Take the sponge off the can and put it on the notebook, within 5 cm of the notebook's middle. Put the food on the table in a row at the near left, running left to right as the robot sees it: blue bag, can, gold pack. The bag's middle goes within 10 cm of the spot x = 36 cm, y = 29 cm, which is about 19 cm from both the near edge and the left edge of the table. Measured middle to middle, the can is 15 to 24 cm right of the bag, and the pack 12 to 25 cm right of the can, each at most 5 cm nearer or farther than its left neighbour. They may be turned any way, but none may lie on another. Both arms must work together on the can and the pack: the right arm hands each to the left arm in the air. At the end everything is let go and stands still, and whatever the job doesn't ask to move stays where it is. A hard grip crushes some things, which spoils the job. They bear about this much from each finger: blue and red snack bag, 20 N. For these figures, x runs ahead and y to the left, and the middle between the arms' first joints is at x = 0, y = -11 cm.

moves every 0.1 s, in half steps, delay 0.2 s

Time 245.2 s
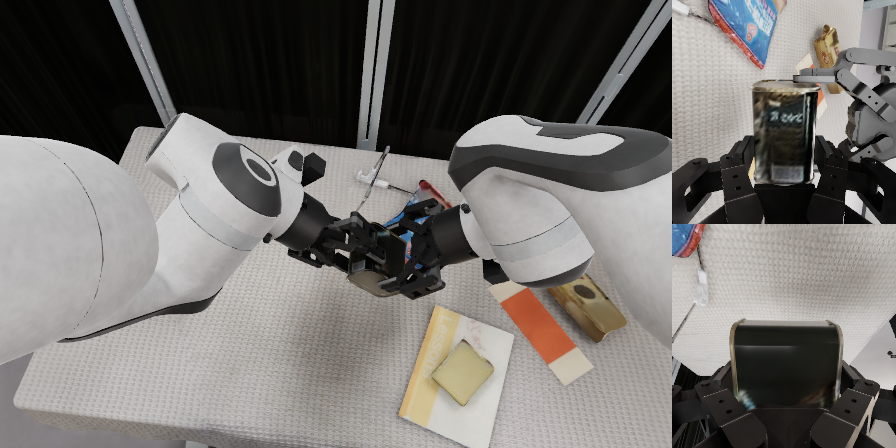C558 R523663334430571508489501401082e569544238 L518659331570571492571430493053e453542244

R489496493 L514512516
R489496493 L514512516
R489496493 L514512516
R489496493 L514512516
R489496493 L514512516
R489496493 L514514516
R489496493 L514514516
R489496493 L514514516
R489496493498498500514 L514514516
R489496493 L514514516
R489496493 L514514516
R491498495 L514512516
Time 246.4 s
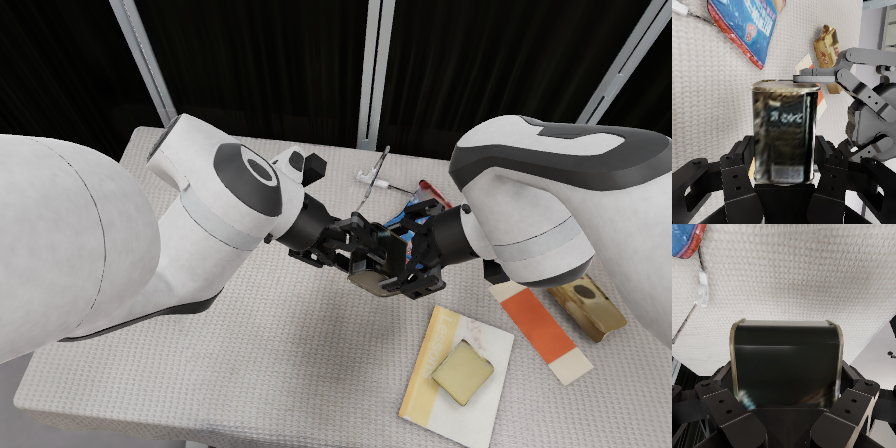C558 R523663334430571508490501401085e569544238 L518659331570571492571430493053e453543245

R507494493 L512502515
R521488491 L506492515
R547472488498502496500 L491488511504498503490
R568458483495504495500 L477490509505498507490
R568464481495504495500 L472492506503498508490
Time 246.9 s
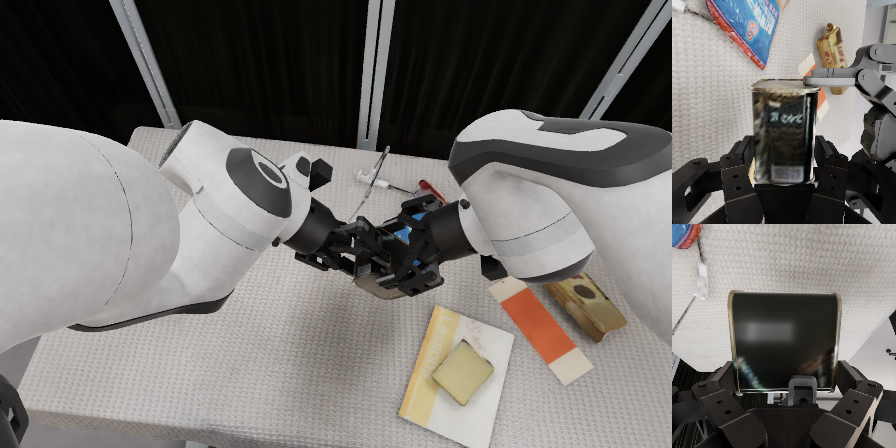C558 R522661335429570508490501401085e569544236 L520663332570571491571430493053e454543249

R586474477493508491500 L450500500504496516490
R600492475492514487500 L432506489503498522490
R604506475490514485500 L425510479499500526490
R610520474490518483500 L411512469500500530490
R612530476488522481500 L403510464500500534490
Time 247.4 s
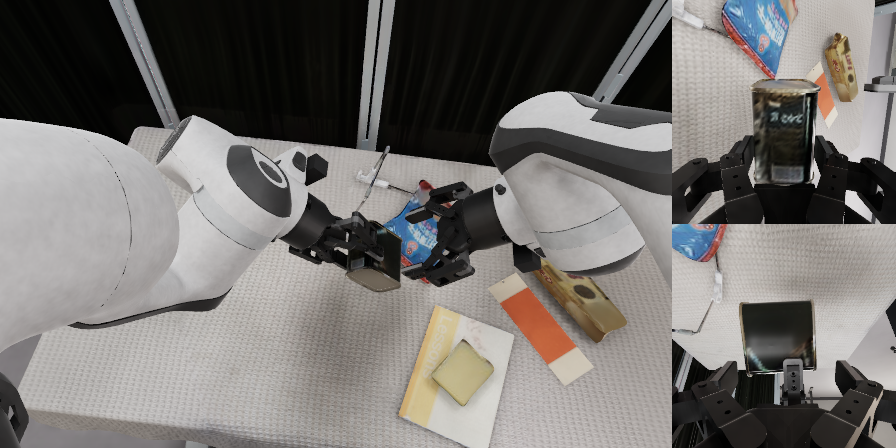C558 R534653335431571510485500401085e570542230 L515665335565576495576435492053e454543248

R614540475487524479500 L394508459501500538490
R588536479490520483500 L416496460502500528490
R588538481490520481500 L416494458504500528490
R594538482489522479500 L410496457504500532490
R609542482487526477500 L398500457505500536490
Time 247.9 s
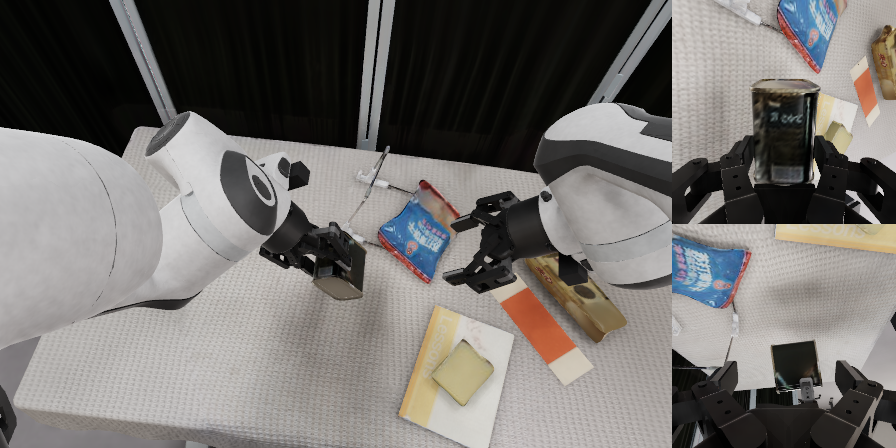C558 R549657333436576514473495404085e571542228 L502670334551586494585449491053e453543247

R591534482492520481500 L416494460504498528490
R592536480490520481500 L414496459504498530490
R598538481490522481500 L410498457504498534490
R608542480487526477500 L400502456505498538490
R589538483490520481500 L418496460506498530490
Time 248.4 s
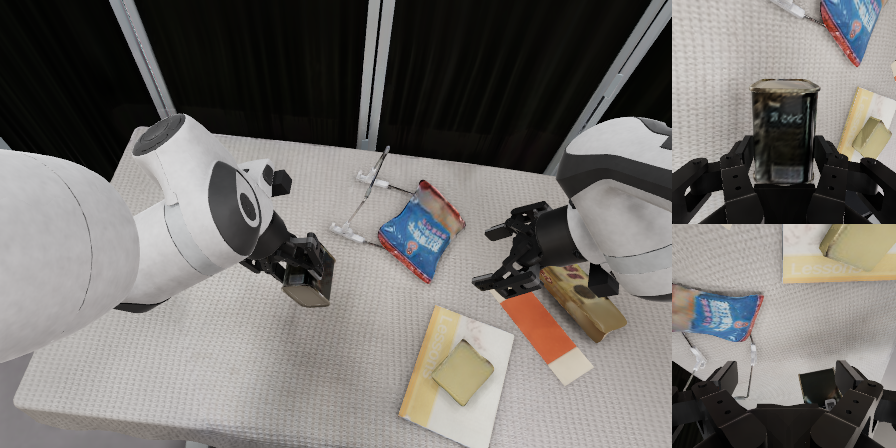C558 R563661333445582518460493409085e572542228 L490674332536593495593463490053e452542244

R591540482490520481500 L416498460506498530490
R595544484490522481500 L410500461506500533490
R609548484487526479500 L400504460507500537490
R589544485490520483500 L419500462506498531490
R593546484488520483500 L425506463506498528490
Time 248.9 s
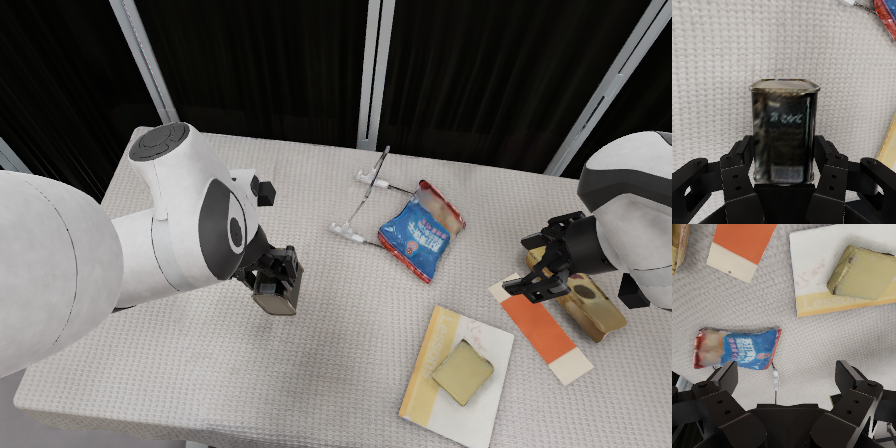C558 R577665332455587521447493416085e573542228 L477678330520598497597480489053e452542242

R597550486486520482500 L427512465506498528490
R609554486485524480500 L423520465506498530490
R587546489488518483500 L437512468505498524490
R592546490488520483500 L450520470505500520490
R596546492488522483500 L459528475504500516490
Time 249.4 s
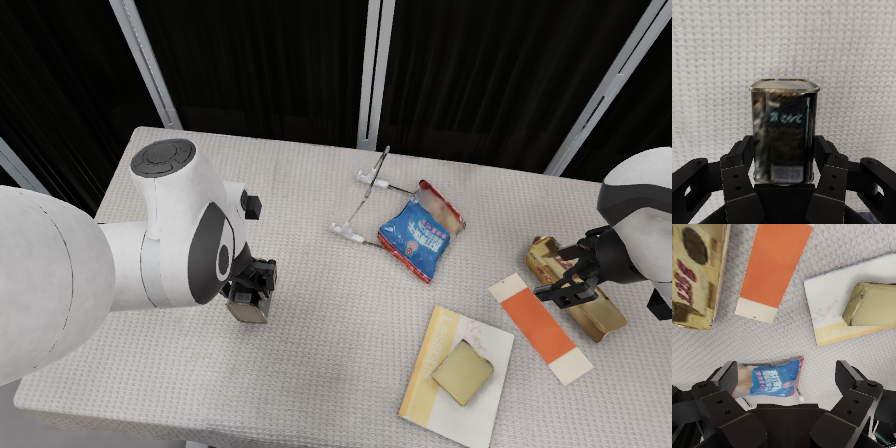C558 R591669330464591522436493424085e575542230 L467682327508600498599492490053e452542242

R608548494487524479500 L461540477502500516490
R590542497490518483500 L467534480502500514490
R593546498488520483500 L473534481499500510490
R595550500488522483500 L478530485501500508490
R597552500488522483500 L480528484501500508490
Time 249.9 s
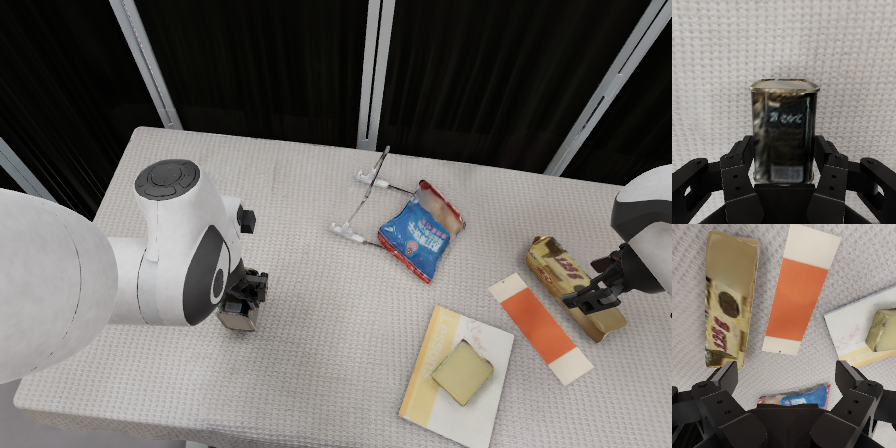C558 R604674329474594521426494433085e578543234 L464687326504600500599496490053e452543245

R583546500490518485500 L480520484501500508490
R572548499490516487500 L482516484501500508490
R563548500490514487500 L482510484501500508490
R557548501490514487500 L482508484501500508490
R551546502490512487500 L482510484501500508490
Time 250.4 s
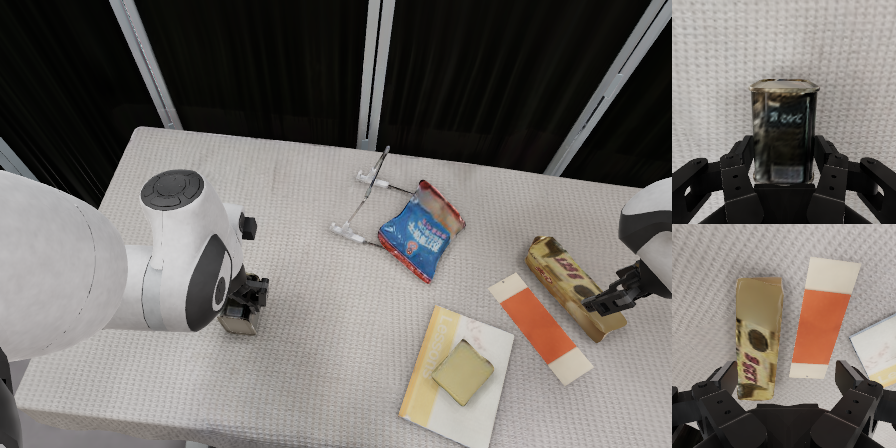C558 R615679328482597519418496443085e581545239 L464691326503600500599497490053e452543250

R546542500493510489500 L482512484501500508490
R540534501495506491500 L482512484501500506490
R536534499495506491500 L480512484501500506490
R532534500495506491500 L480512484501500506490
R530536500495506491500 L480512482501500506490
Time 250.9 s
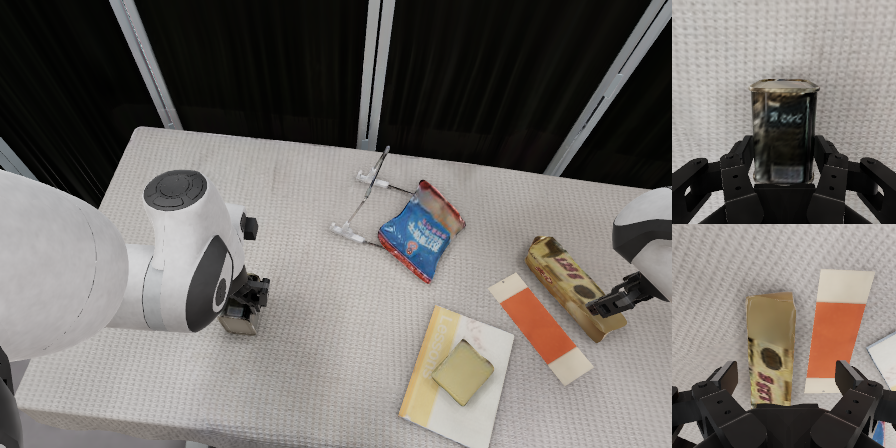C558 R619684328486598517415497448085e583546243 L464691326503600500599497490053e452543250

R528536500495506491500 L480512482499500506490
R526532501495504491500 L482512482499500506490
R524526501497502492500 L482512482499500506490
R523522503497500492500 L482512482
R521518503497500492500 L482512482
